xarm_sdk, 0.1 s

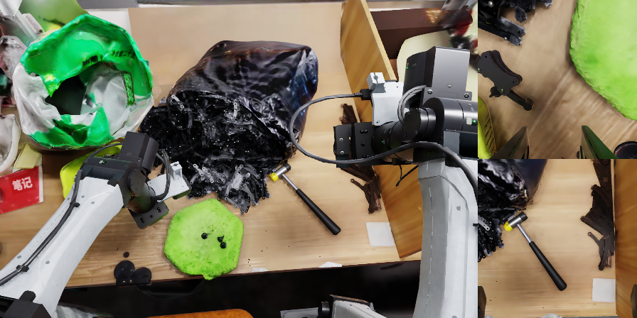R 278 -272 305, 46 -1 -89, -2 -100 0, 98. L 274 157 99, 14 1 -99, -87 -48 -13, 36. Camera 15 -33 774, 48 -3 -88, -8 -100 -2
right.set_servo_cartesian([277.8, -272.3, 305.0, 179.9, -27.6, -1.2])
right.set_gripper_position(850)
left.set_servo_cartesian([273.8, 156.7, 99.4, -172.7, -3.3, -61.2])
left.set_gripper_position(312)

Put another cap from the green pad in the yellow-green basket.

right.set_servo_cartesian([277.9, -272.3, 305.3, 179.9, -27.7, -1.2])
left.set_servo_cartesian([243.9, 97.2, 101.5, -179.5, 0.1, -38.8])
